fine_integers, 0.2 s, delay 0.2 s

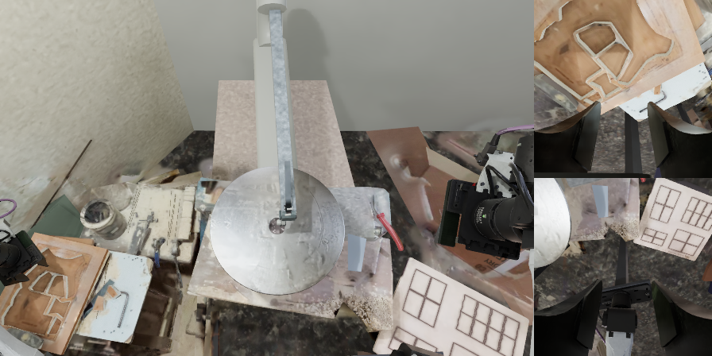R 210 -381 615, 35 -9 -93, -26 -97 0, 58. L 286 582 196, 15 12 -98, 63 -78 0, 55. Camera 51 -49 1184, 45 -2 -89, -4 -100 1
20997,-38056,61519,30176,-3988,5686,5771,28568,58241,19599,-28908,-10230,-2759,5488

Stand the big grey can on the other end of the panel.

21023,-38064,61534,30175,-3988,5687,5800,41209,51123,21361,-30650,-3223,-4071,4524
